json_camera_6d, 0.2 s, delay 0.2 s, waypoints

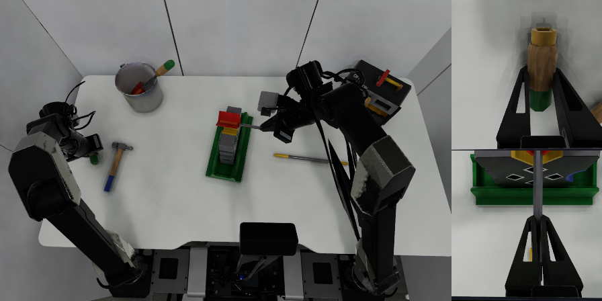R 102 -61 737, -61 19 77, 20 -90 38, 8. L -423 10 880, -6 24 97, 92 -37 14, 23. Camera 824, -2 -39 -92
{"right": {"position": [0.102, -0.061, 0.737], "rotation": [-0.769, -0.384, -0.511, 0.201, -0.904, 0.377], "gripper": 0.008}, "left": {"position": [-0.423, 0.010, 0.880], "rotation": [-0.392, -0.899, 0.195, 0.918, -0.369, 0.145], "gripper": 0.023}}

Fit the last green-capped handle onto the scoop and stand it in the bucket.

{"right": {"position": [0.103, -0.060, 0.737], "rotation": [-0.768, -0.384, -0.512, 0.201, -0.904, 0.376], "gripper": 0.000}, "left": {"position": [-0.423, 0.004, 0.863], "rotation": [-0.392, -0.901, 0.187, 0.918, -0.371, 0.138], "gripper": 0.000}}
